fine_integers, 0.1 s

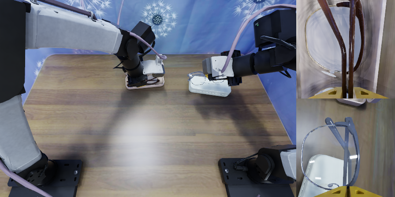R 290 -196 123, 39 53 -76, 85 10 51, 1. L 328 35 27, 16 -20 -97, -98 -16 -13, 7. Camera -14 12 498, 48 -1 -87, -1 -100 0
29036,-19568,12311,-17880,-23242,-10949,112,32781,3454,2744,23270,-20008,3932,701

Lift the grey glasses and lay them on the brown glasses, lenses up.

29036,-19567,12311,-17859,-23233,-10971,0,32600,2717,2679,22999,-20181,4152,238
